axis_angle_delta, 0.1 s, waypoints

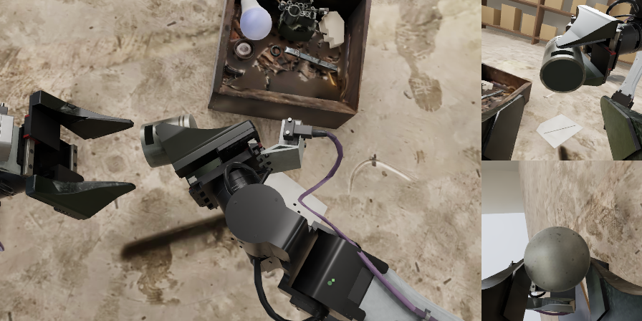R 162 36 306, 68 66 -34, -9 -38 -92, 57. L 130 98 278, 46 -76 46, -89 -39 24, 87. Camera 11 3 866, 27 -9 -96, 30 -94 17

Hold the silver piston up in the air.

right position: -0.1 0.0 -0.2; rotation: -0.88 0.13 0.45 0.9; gripper: 1.6
left position: 0.0 0.0 0.0; rotation: 0.47 0.21 0.86 0.8
